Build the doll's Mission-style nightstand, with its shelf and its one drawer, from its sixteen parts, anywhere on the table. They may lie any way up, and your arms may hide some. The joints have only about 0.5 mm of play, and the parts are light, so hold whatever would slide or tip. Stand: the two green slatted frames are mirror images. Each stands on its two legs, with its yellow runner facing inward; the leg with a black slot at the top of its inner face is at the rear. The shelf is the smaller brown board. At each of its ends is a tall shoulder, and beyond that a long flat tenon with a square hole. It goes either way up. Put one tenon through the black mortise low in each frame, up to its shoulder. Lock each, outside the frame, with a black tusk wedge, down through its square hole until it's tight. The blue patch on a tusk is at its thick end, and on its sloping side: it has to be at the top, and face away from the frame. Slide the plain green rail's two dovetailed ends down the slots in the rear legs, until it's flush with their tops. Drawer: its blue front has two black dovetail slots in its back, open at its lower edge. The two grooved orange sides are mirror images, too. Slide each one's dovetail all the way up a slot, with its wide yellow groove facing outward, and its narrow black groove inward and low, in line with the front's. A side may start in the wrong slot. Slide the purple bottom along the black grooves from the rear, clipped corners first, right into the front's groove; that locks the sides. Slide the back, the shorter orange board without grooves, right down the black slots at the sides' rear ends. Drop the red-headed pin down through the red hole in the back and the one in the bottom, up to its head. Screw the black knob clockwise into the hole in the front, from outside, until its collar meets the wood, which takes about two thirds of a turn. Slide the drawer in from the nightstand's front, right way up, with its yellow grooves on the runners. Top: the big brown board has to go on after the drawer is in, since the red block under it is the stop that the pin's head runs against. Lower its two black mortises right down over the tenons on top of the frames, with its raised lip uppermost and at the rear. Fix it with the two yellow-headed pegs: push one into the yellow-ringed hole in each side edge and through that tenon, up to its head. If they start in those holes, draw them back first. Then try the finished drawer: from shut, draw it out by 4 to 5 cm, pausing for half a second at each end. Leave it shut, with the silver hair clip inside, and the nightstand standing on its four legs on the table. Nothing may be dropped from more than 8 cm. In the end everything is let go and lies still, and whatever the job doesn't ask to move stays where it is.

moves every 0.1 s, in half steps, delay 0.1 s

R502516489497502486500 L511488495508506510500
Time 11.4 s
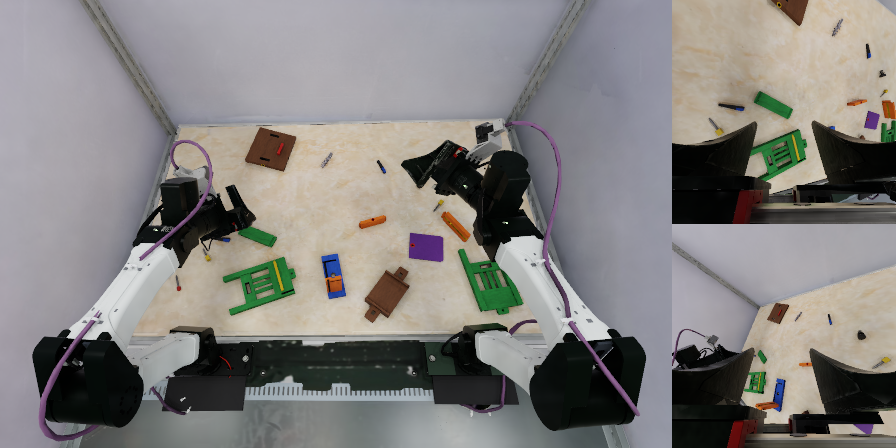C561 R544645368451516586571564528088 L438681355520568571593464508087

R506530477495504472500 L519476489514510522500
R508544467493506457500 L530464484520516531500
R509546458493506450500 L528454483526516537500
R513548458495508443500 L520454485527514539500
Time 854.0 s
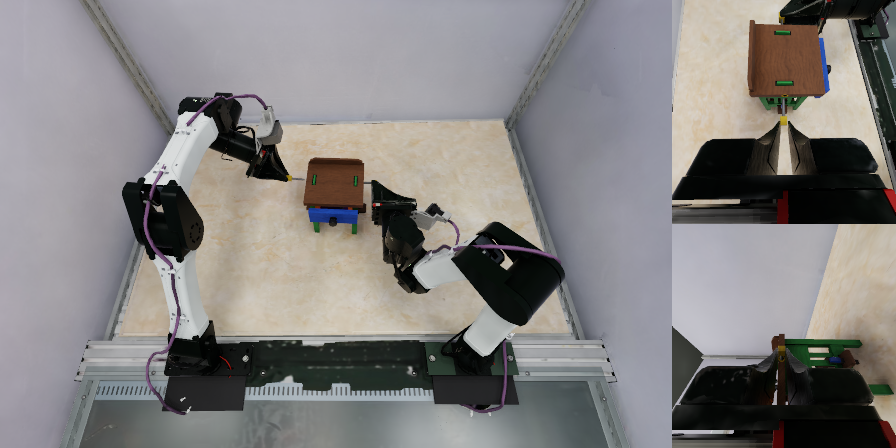C561 R525669372504501600501600499010 L471666376587549489491494401010

L500504500
L500504500
L501506498
L499508497
L499508497
L499506497
L498508499
L498508499
L499506497
L499508497
L502510497496500499491
L502510497
L502510497
L502510497
L502510497
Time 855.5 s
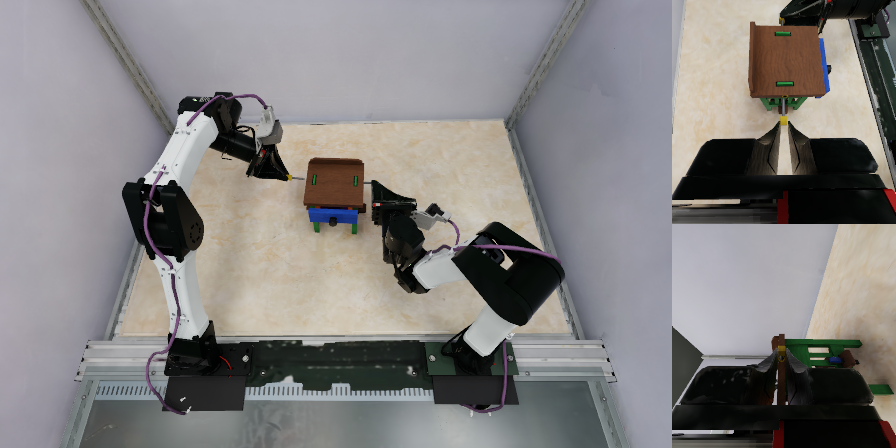C561 R525669372504501600501600499010 L471666376587549489491495401010

L501508498
hold
hold
hold
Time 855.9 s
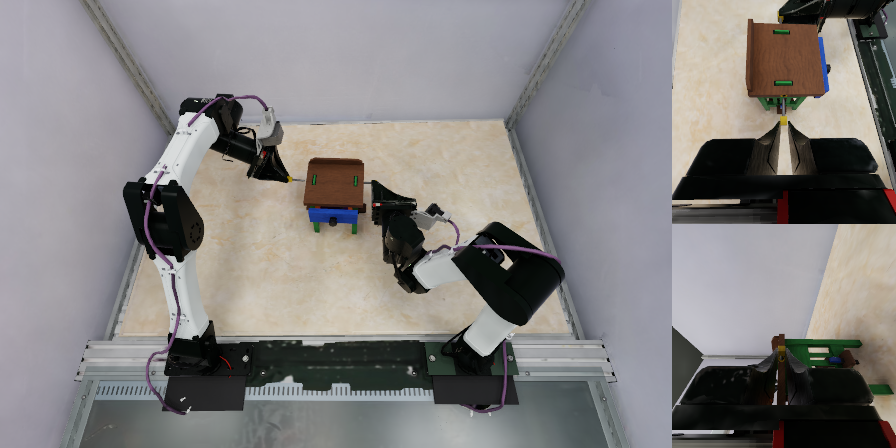C561 R525669372504501600501600499010 L471667376587548488491493401010

hold
hold
hold
hold
hold
hold
hold
hold
hold
hold
hold
hold
L499498502
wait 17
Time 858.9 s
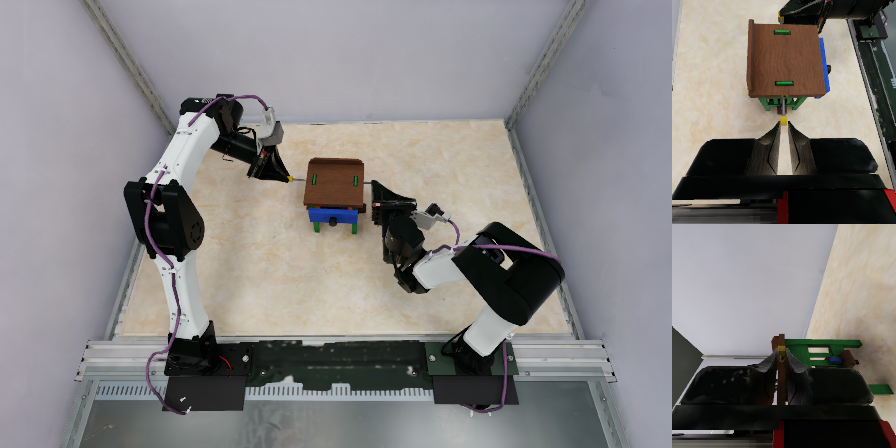C561 R525669372504501600501600499010 L471667376587548488491493401010

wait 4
L504500498
L508500496498502499491
L512500493
L516500491500504500491
L514500493
L514500493
L511500495
L508500496
L508500496
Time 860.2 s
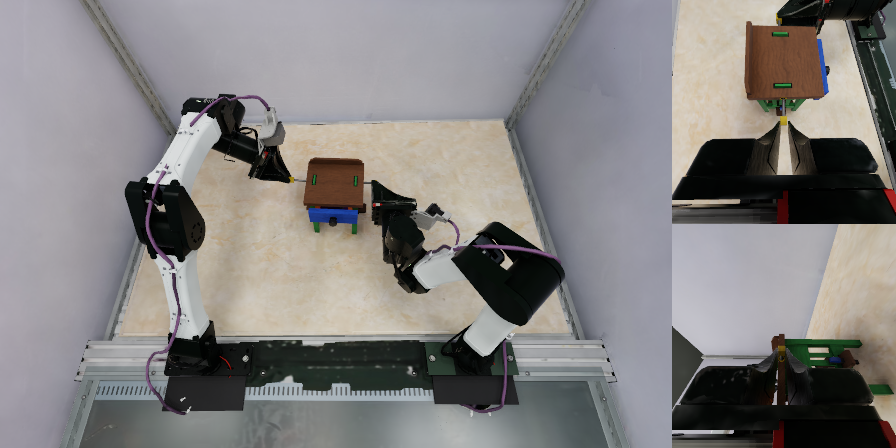C561 R525669372504501600501600499010 L472667375587548488490493401010

L508500496
L507500497
L507500497
L507500497
L504500498
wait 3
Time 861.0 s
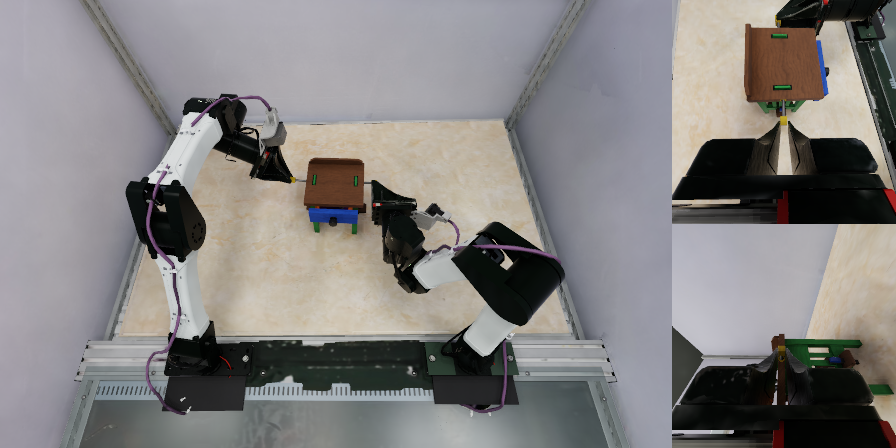C561 R525669372504501600501600499010 L473667375587548487489494401010

L504500498
L506500499
L510500499497498501491
L511500498
L511500498
L508502498
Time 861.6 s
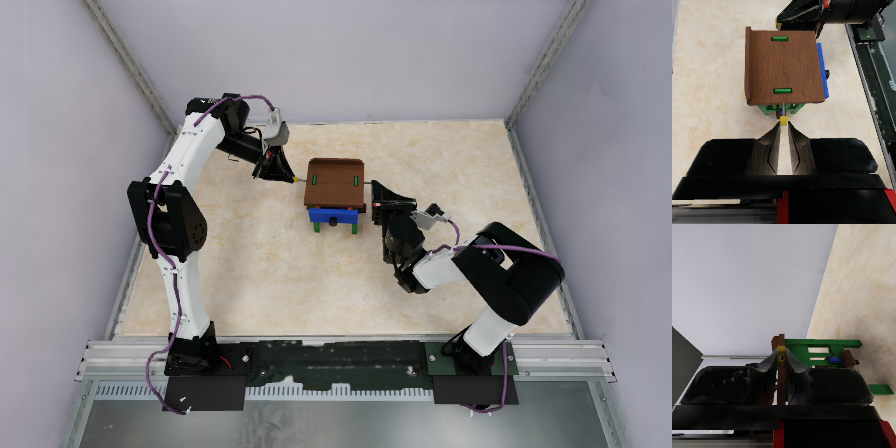C561 R525669372504501600501600499010 L475667375587548487489493401010

hold
hold
hold
hold
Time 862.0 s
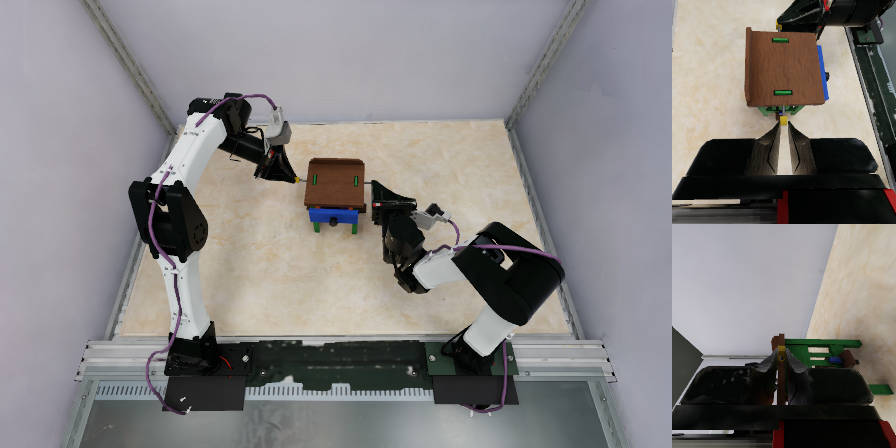C561 R525669372504501600501600499010 L475667375587548487490491401010

hold
hold
hold
hold
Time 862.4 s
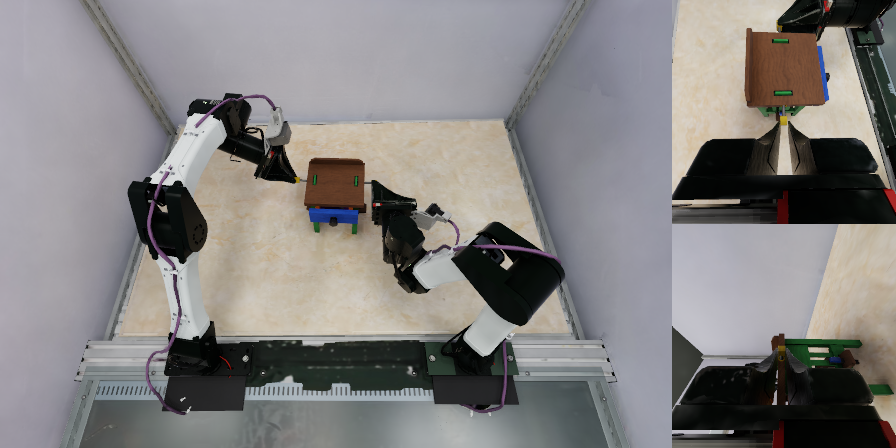C561 R525669372504501600501600499010 L475667375587547487490492401010

hold
R497500498 L500500500502498501491
R494502498 L503500499
R492502497 L504500501
R493502500 L504500501499498502491
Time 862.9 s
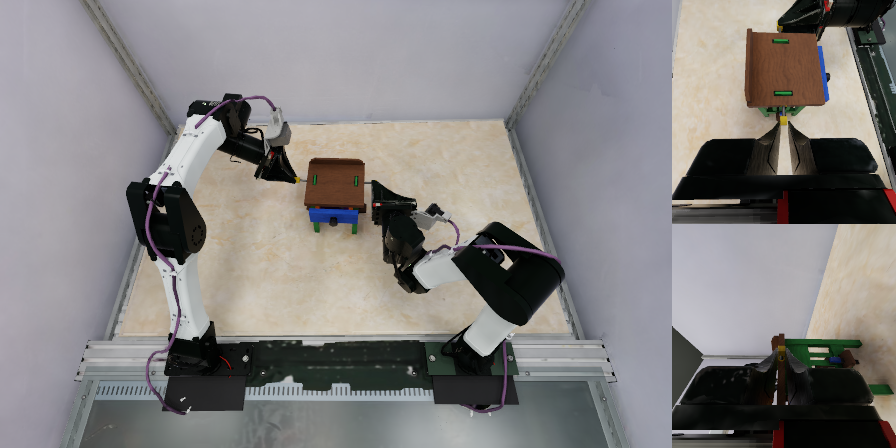C561 R525669372504501600501600499010 L476667375587547488491493401010

R493502500 L507500500
R490502501500504500490 L507500500
R490502501 L508502498498498503491
R487502501 L508502498
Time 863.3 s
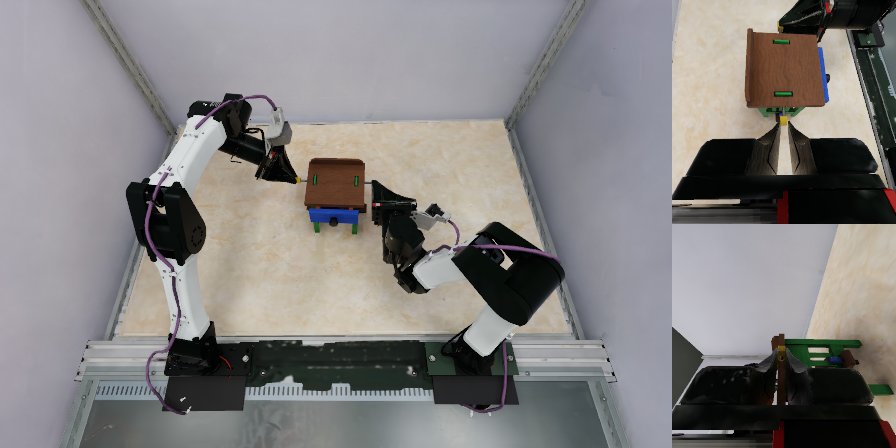C561 R525669372505501600501600499010 L476667375587547488492491401010

R484502502 L510502499
R482502502 L510502499
R482504502 L510502499
R482502502 L510502499
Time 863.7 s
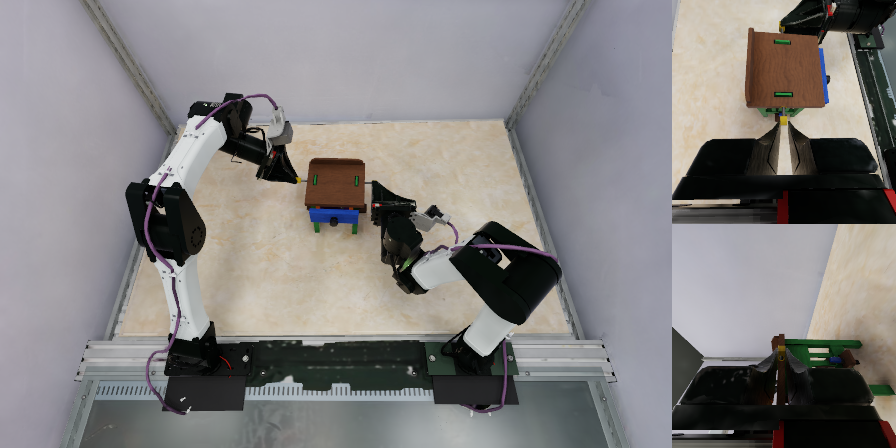C561 R525669372507500600501600500010 L476667375587548489493490401010

R484502502 L509502501
R484502502 L507502500
R484504502 L507502500
R486504503 L507502500
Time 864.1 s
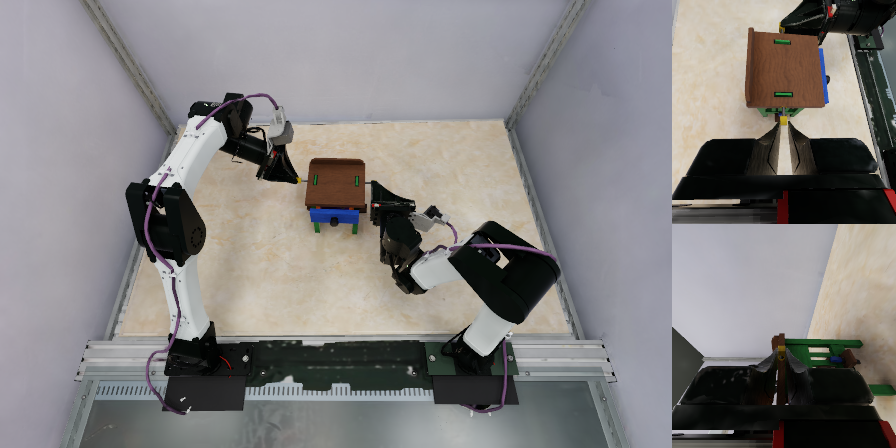C561 R524669372507500600500600500010 L477667375587548489493490401010

R490502501 L504504501
R494502501 L502504501
L500504500
hold
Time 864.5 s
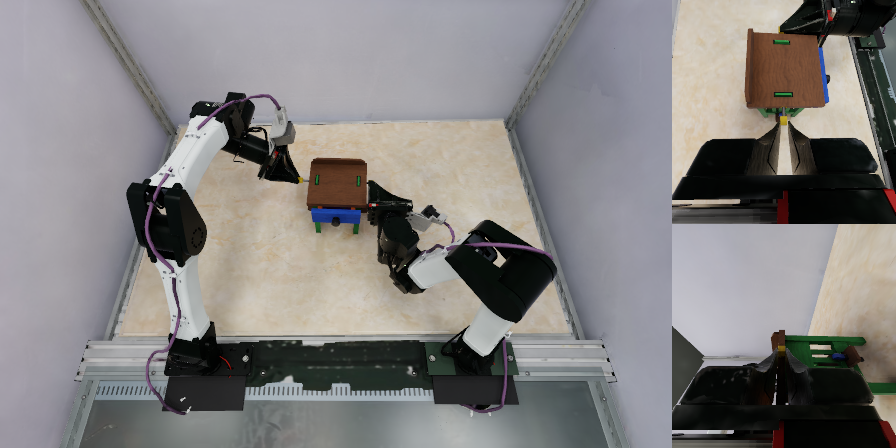C561 R523669372506500600500600500010 L477667374587548489492491401010

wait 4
L502502501500498500491
R498502499 L503502499
R497502501 L504502501
R497504501 L506500499499498502491
R496504499 L507500500
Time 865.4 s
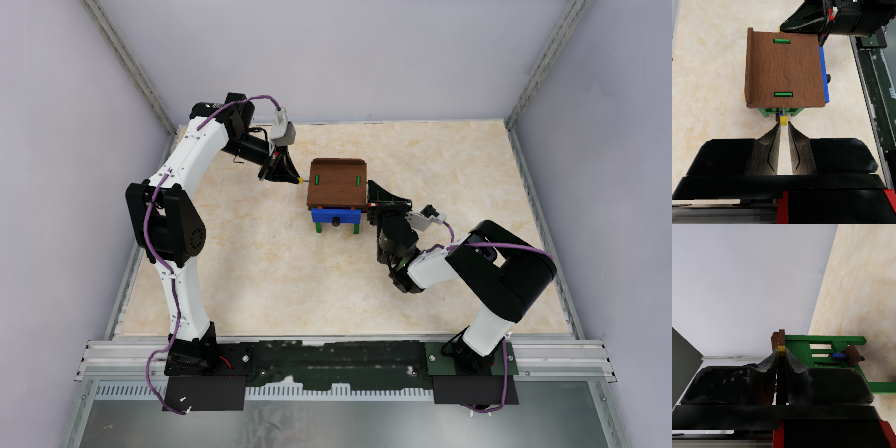C561 R523669372506500600500600500010 L478667374587548490493491401010

R496504499 L507500500
R496504499 L508500498
R496504499500500500490 L510500499
R493504500 L510500499
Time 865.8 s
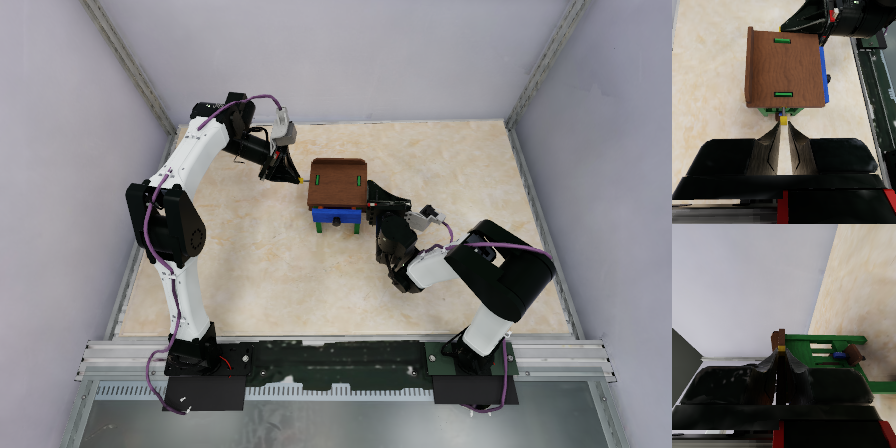C561 R523669372507500600501600500010 L478667374587549490494491401010

R493504500 L508500498
R493502500 L508500498
R493502500 L508502498
R493504500 L508500498
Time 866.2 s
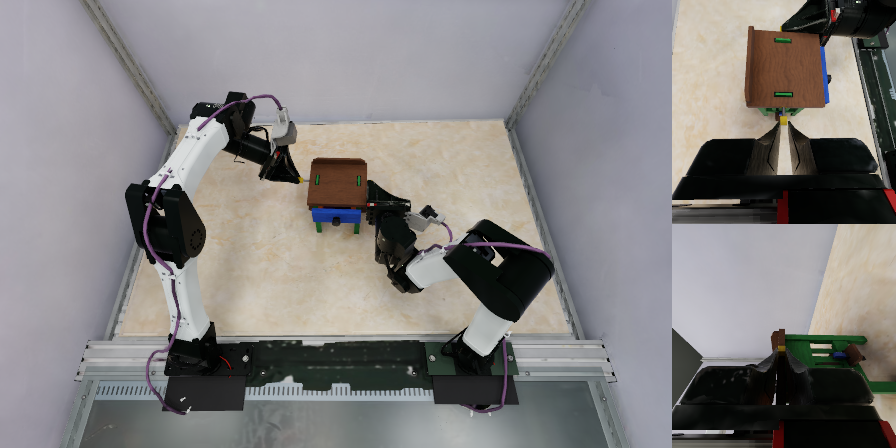C561 R523669372508500600500600500010 L478667375586550490494491401010

R493504500 L508500498
R493502500 L508500498
R493502500 L508500498
R493502500 L508500498
R493502500 L508500498
R493502500 L509502497
R494502501 L509500497
R493502500 L509502497
R493502500 L508500498
R493504500 L509502497
R496502499 L511500498498500506491
R493502500 L514498497498500513491
R494504498 L511498498499494509491
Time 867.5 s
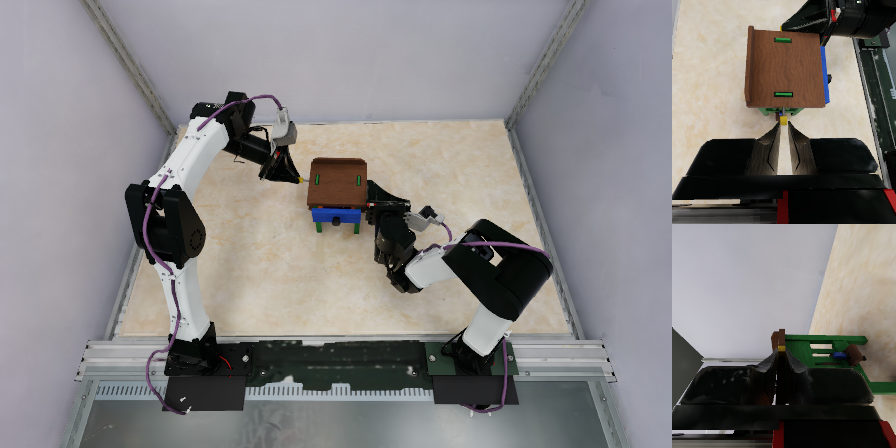C561 R522669372508500600500600500010 L478667375586551491495491401011

R494502498 L508498498501488503491
R493502500 L508500498498490489491
R493502500 L507502500497496479491
R494502498 L508500506495508482491
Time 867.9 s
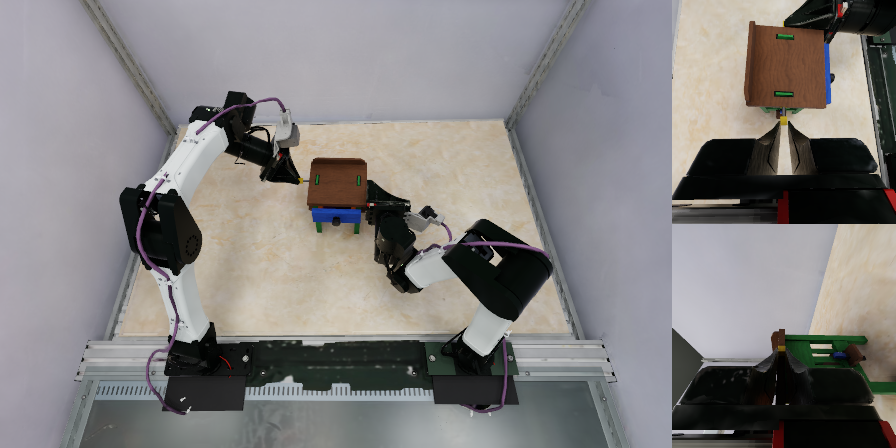C561 R522669372508500600500600500010 L478667374585553496499494400010

R494502498 L508500503492518483491
R496502499 L508498503492518494491
L503494502495514504491
L497494498498502511491
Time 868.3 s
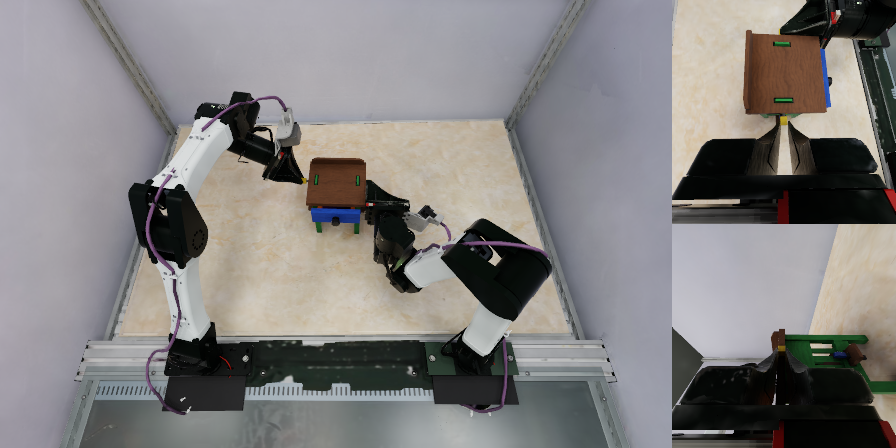C561 R522669372508500600500600500010 L480668375585551488492491401010

L494494498499492512491
L493496500499492502491
L490498501499492494491
L489496502499494494491
